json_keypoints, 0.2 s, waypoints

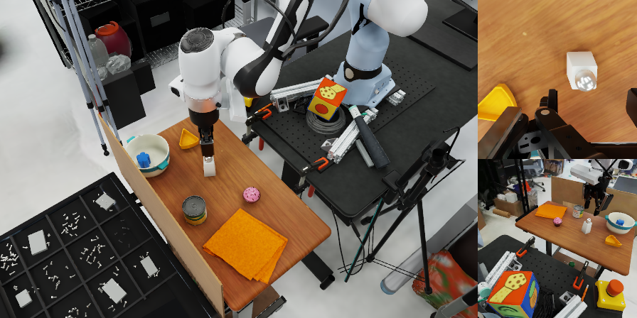R 568 -30 130, 0 0 -100, 49 87 0, 62. Camera 871 544 939, -34 -48 -81, -81 58 0
{"arm": {"points": [568.1, -30.3, 250.4, 547.6, -66.0, 130.5, 587.8, 5.3, 130.3]}}

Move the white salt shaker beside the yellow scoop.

{"arm": {"points": [568.7, -30.4, 236.5, 548.4, -66.0, 116.4, 589.2, 5.7, 116.6]}}
